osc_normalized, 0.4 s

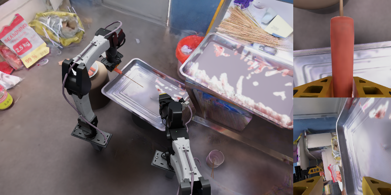R 239 -83 388, 78 55 -29, -24 -16 -96, 35. L 332 230 406, 12 14 -98, 95 -31 7, 17. Camera -292 -201 1208, 52 20 -83, 35 -94 0

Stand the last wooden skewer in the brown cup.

[0.056, 0.261, 0.049, 0.162, -0.076, 0.052, 0.26, 0.000, 0.003, 0.000, 0.010, -0.001, 0.001, 0.74]
